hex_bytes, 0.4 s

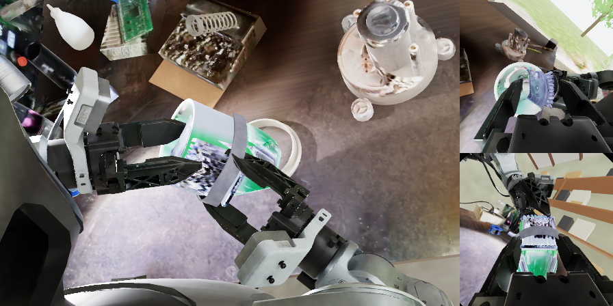R -212 575 224, -72 -33 61, 68 -51 53, 51. L -241 548 249, 91 38 16, 34 -46 -82, 61. Camera 705, -31 87 38, 94 34 0

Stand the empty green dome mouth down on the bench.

7C286C79F8F480389FE0C6C48246AC8107337643F5
